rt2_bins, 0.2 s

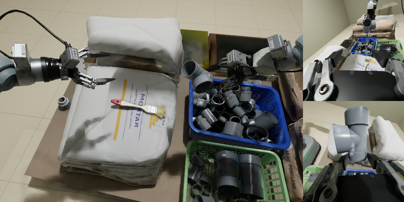R 537 -134 546, 10 74 -66, 96 9 26, 56. L 489 180 608, 47 -83 -31, -88 -40 -26, 86. Camera 110 -5 1036, 53 8 -84, 14 -99 0

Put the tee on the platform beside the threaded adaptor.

0 124 136 135 127 128 133 219 124 117 136 131 124 122 38
